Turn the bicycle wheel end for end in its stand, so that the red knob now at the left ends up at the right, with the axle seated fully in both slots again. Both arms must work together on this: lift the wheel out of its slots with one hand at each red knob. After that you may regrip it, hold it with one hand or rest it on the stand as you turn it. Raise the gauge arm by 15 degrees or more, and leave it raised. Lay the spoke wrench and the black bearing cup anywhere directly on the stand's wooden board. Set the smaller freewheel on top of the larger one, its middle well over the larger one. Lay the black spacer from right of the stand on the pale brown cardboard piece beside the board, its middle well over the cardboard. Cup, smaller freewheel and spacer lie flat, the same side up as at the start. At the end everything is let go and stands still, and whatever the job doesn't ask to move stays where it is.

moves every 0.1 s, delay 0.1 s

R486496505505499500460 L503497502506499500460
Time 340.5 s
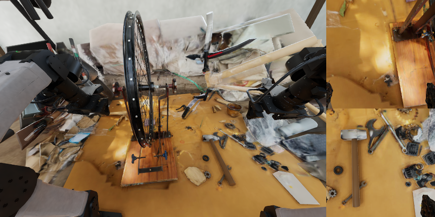C531 R591565335503589546600501492095 L424563350504588547600501491094

R472493510510499500460 L506494503511498500460
R467490513513499499477 L506492504515497500478
R467483514516501499500 L507483505518497500500
R469479516519503499500 L506479507520496501500
R468479518519504500500 L505479509520496501500
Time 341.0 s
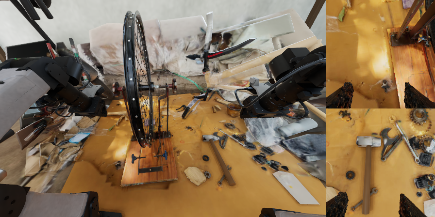C531 R578564338499584554600501500053 L427563349504584554600500492053

R468479518519504501500 L505480509519496501500
R469476520520505501500 L505477509520495500500
R470476519520505501500 L505476509520495500500
R469475519520506502500 L504474508520495500500
R469473519521506502500 L504473508520494500500
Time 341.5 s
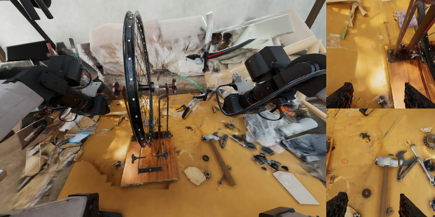C531 R561560343497574567600500505053 L430560351503573568600502494053

R470472519521506503500 L503472508520494500500
R470472519521506503500 L503472508521494500500
R470472520521506503500 L502471507521494499500
R469473520520505503500 L502470507521494499500
R467475521519505503500 L502468506522494499500
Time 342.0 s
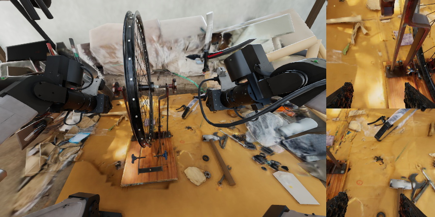C531 R545553347494559581600500508053 L434555352501560580600503497053

R466476522519505503500 L502468506522493499500
R465476520519505504500 L502468505521493498500
R465476520519505504500 L501467505522493498500
R465474519520505504500 L500467506522493498500
R466474518519505504500 L499468505522493498500
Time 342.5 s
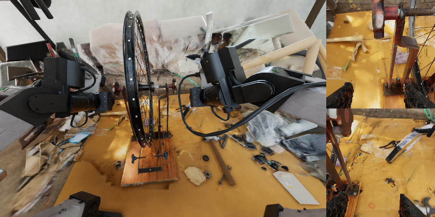C531 R529547352492543590600499510053 L437549353499545589600504500053

R467475519519504504500 L498468507521493497500
R471477520517504503500 L497470507519494497500
R475478519516503503500 L497471507518494497500
R480480516514503502500 L497473506516495497500
R487480511512502502500 L497476503514496497500
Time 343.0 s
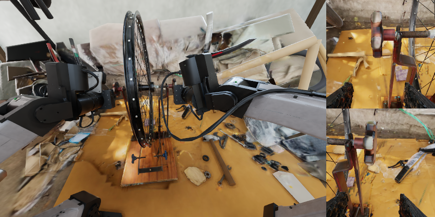C531 R516544358492528596600499509053 L438545356495531595600503504053

R493483511509502502500 L496479505511497497500
R496487513506502502500 L496482506509498498500
R497491514505502501500 L496485508508498498500
R498491514504502501500 L498488509507499499500
R500487514505502502500 L499490510506499499500
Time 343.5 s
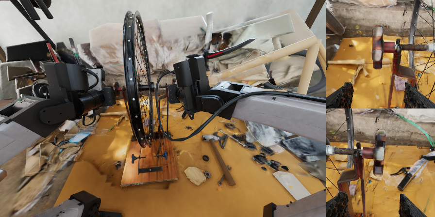C531 R512544361492524597600499509053 L438542358494525597600501506053

R502485514505502503500 L500491510505500500500
R501483514505501504500 L500492511504500500500
R500483512505501504500 L500492508504500500500
R499482510505500504500 L500490505505501500500
R499483507505500503500 L500487502506501499500
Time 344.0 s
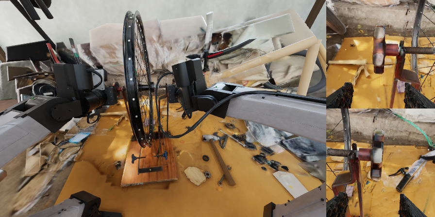C531 R512545365494524597600498507053 L438544362492526596600501508053

R499483506505499503500 L500486501506501499500
R499483506505500503500 L501487501506501500500
R499484506504500503500 L501488501505501500500
R500484505504500503500 L501488500505502500500
R500484505504500503500 L501489500505501500500
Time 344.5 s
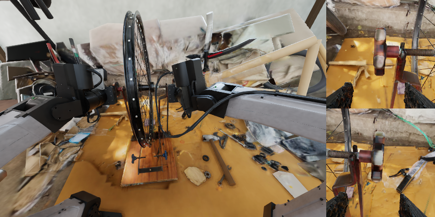C531 R512544365493523597600498507053 L437543362492525596600501508053

R500485505504500503500 L501489500505501500500
R500485505504500503500 L501489500505501500500
R500485505504500503500 L501489500505502500500
R500485505504500503500 L501489500505502500500
R500485505504500503500 L501490500504501500500
R500486505504500503500 L501491500504501500500
R499491503503500502500 L501492500504501500500
R499496502 L501492500504501500500
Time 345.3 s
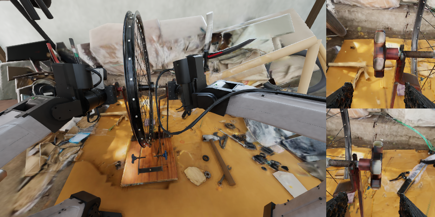C531 R512541366493520598600500507053 L437542362492524597600501508053

L501492499503501500500
L501493499503501500500
L501493499503501500500
L501493499503501500500
L501493499503501500500
L501493499503501500500
L500494499
L500494499
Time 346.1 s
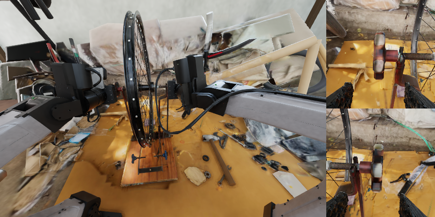C531 R512541366493519598600501507053 L437541363492523597600501508053

L501496499
L500497499
L500497498
L500498498
L500498498
R499502510500500500487 L499500509501500500487
R499503521500500500487 L497503519501500500487
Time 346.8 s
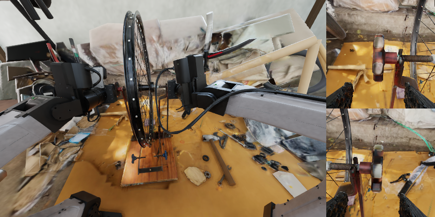C531 R512540367493519598600501507050 L438541363492522597600501508050

R499506527499500500493 L497507527501501500494
R498507525 L499509528
R496505519 L502510525
R496502514 L503506520
R496502511 L501501515
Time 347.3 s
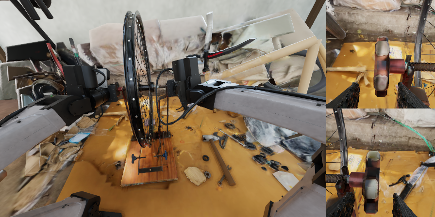C531 R512543376494521598600501506041 L436544371492522597600501508040

R497502509 L501502513
R497503508 L501505512
R498503507 L501507511
R498503507 L500508511
R498502507 L500508511
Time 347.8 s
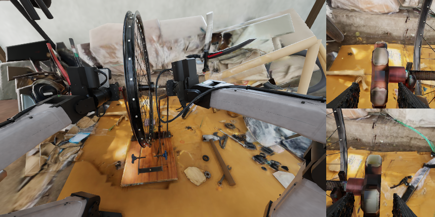C531 R511544380494521598600501506041 L436544375493520598600500507040

R498501505 L500506509
R498501503 L501506507
L500504505
L500504504
L500505504
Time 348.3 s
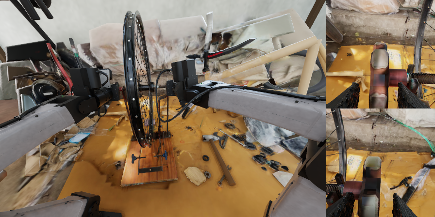C531 R511545381494520598600501506041 L436545377493520598600500507040

L500505504
L500505504
L500505504
L500505504
L500505504
L500505503
L500503501
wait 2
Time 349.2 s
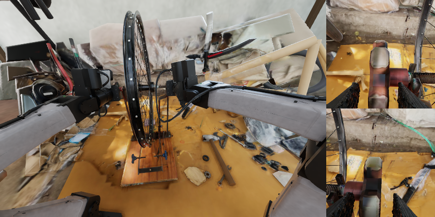C531 R511545382494520598600501506041 L436546377493521598600501507040

hold
R500500500500500500460 L500500500500499500460
R500500500500499500460 L500500500500499500460
R501499500500500500483 L500500500500499500484
R501500500500500500485 L500500500500499499485
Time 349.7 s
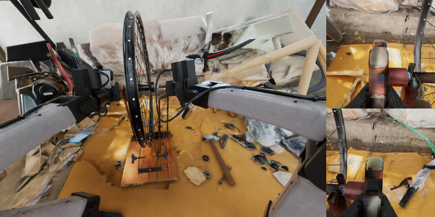C531 R511545382493520598600500507017 L436546377494521598600501506016

R501500500500500500485 L500500500500499499485
R501500500500500501485 L499500500500499499485
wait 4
R501489499 L499490499500499501490
R501479498500500503490 L499479498499499502490
R501462497500500504490 L499462497499499503490
R501445495502500506490 L498446496501499505490
R501422493505500507490 L498423494505499505490
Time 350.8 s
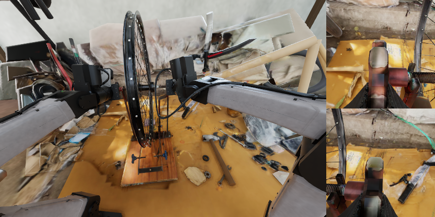C531 R511544382494526596600499506016 L436546378494528596600501506016

R501423493509499507490 L497424494510499505490
R501426492514499508490 L497427493515500505490
R503407490518499508490 L498409491519500505490
R503413490517500508490 L498416492519500505490
R503418490518500508490 L498420493520500505490
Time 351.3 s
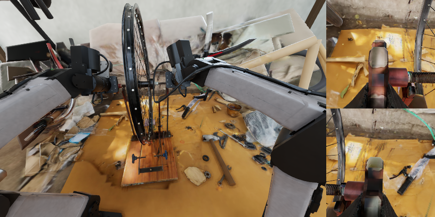C531 R511538383494536593600499507016 L436539378493539592600501507016

R504433487518500508490 L499435491520501505490
R503444487516501507490 L499446491517501505490
R503444487516501507490 L498446492517501505490
R503443488517501508490 L498445492518501505490
R503442488517501508490 L498443493518501505490
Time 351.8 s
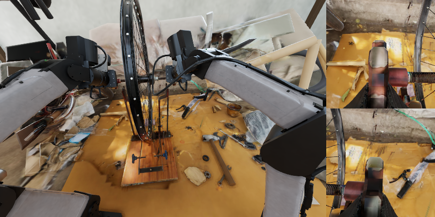C531 R511534383494535593600499507016 L436535377493537592600501507016

R503441488517501508490 L498443493518501505490
R503442488517501508490 L498443493519501505490
R503441488517501508490 L498443493519501505490
R503441489518501508490 L498442493519501505490
R503441489518501508490 L498442493519501505490
R503441489518501508490 L498442493519501505490
R503441489518501508490 L498442493519501505490
R503441489518501508490 L498442493519501505490
R503441489518501508490 L498443493519501505490
R504443489517501507490 L499446494518501504490
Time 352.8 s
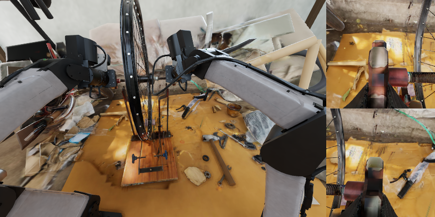C531 R510533383493534594600500507016 L436534377492536593600502508016

R505449490515501506490 L500455495516501503490
R504458493512500506490 L500463496514501503490
R503465495510500506490 L499470498512500503490
R502468496510500506490 L498472498511500503490
R502469496509499506490 L498472498511500503490
